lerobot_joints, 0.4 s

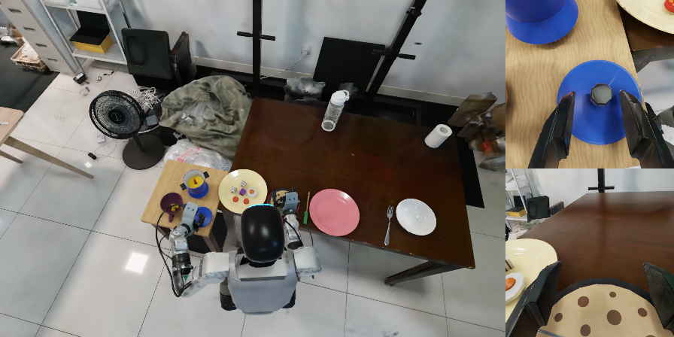R joints -12 0 -2 11 5 -9 4, 355 -134 65, 99 7 -7, 7 -99 -12, 79. L joints 1 35 17 -5 -11 29 -45, 266 247 36, 70 -38 -61, -46 -89 2, 41. Camera -149 32 1163, 49 -3 -87, -6 -100 0
{"right_j1.pos": -11.7, "right_j2.pos": -0.4, "right_j3.pos": -1.5, "right_j4.pos": 10.6, "right_j5.pos": 5.1, "right_j6.pos": -9.3, "right_j7.pos": 3.9, "right_grip.pos": 100, "left_j1.pos": 0.8, "left_j2.pos": 35.1, "left_j3.pos": 17.3, "left_j4.pos": -4.9, "left_j5.pos": -11.4, "left_j6.pos": 28.7, "left_j7.pos": -45.3, "left_grip.pos": 52}

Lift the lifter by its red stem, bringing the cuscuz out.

{"right_j1.pos": -11.7, "right_j2.pos": -0.4, "right_j3.pos": -1.5, "right_j4.pos": 10.6, "right_j5.pos": 5.1, "right_j6.pos": -9.3, "right_j7.pos": 3.9, "right_grip.pos": 100, "left_j1.pos": 2.0, "left_j2.pos": 36.6, "left_j3.pos": 19.6, "left_j4.pos": -9.6, "left_j5.pos": -13.0, "left_j6.pos": 32.9, "left_j7.pos": -45.9, "left_grip.pos": 53}
